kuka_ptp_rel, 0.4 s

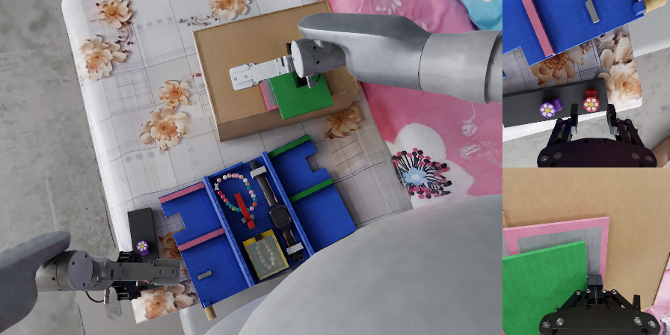R joints 72 27 -109 -70 22 41 25, 541 -175 136, 39 -3 -92, 92 -4 40, 0. L joints -81 57 141 -103 -18 11 -26, 235 246 75, -7 -26 -96, -96 29 -1, 35. Camera 130 51 1026, 25 -8 -96, -31 -95 0

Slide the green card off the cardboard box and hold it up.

R: PTP_REL {A1 0.26, A2 1.92, A3 0.88, A4 -3.08, A5 -0.85, A6 0.56, A7 -1.43}
L: GRIP(35.6)
